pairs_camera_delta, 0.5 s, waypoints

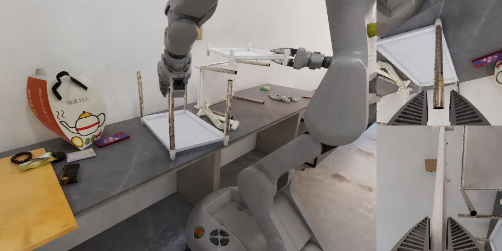R 443 -373 1169, -85 -28 44, -7 90 43, 29. L -60 -118 804, -13 32 94, -98 7 -16, 39. Camera 503, 0 -92 -39

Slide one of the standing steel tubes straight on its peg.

R: position x=+0 y=+0 z=+0 rotation rx=+0.0 ry=-0.1 rz=+0.0 grip=-29 | L: position x=+60 y=-34 z=-9 rotation rx=-0.4 ry=+9.9 rz=+3.8 grip=+1
